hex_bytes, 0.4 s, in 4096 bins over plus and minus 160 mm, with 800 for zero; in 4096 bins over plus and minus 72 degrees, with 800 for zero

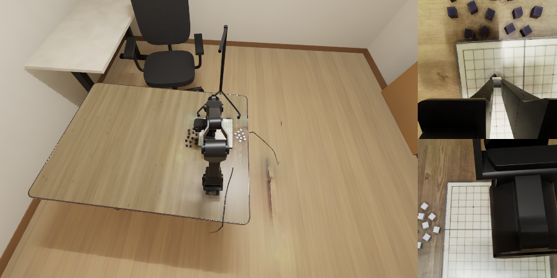R 0 820 472, -14 99 2, 12 -1 99, 8. Camera 865, 0 88 48, 100 0 0

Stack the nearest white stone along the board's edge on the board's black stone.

7F980283A800800800F71
